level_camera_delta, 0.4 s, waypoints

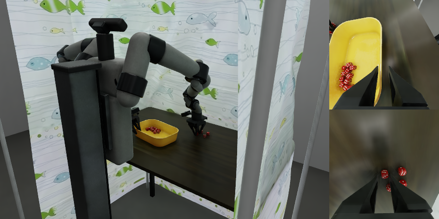R 182 597 1258, 8 99 8, 79 -11 61, 28. L -144 564 1209, 55 73 -41, -72 16 -68, 25. Camera 616, 0 34 94, 100 0 0

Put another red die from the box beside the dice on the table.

R505445495500499500533 L490457513500500499501
